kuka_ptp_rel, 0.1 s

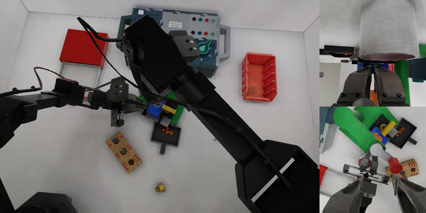R joints 44 31 -33 -2 91 111, 367 60 260, 2 0 -100, -91 -41 -2, 40. L joints -6 37 28 94 -58 -29, 369 76 53, 8 -86 -51, 100 9 -1, 2. Camera 154 16 774, 29 1 -96, 9 -100 1

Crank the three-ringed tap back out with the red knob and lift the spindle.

R: PTP_REL {A1 -0.35, A2 -1.61, A3 2.73, A4 0.07, A5 -1.19, A6 -0.14}
R: GRIP(39.9)
L: PTP_REL {A1 0.00, A2 -0.16, A3 0.43, A4 -0.30, A5 0.23, A6 0.34}
L: GRIP(2.7)
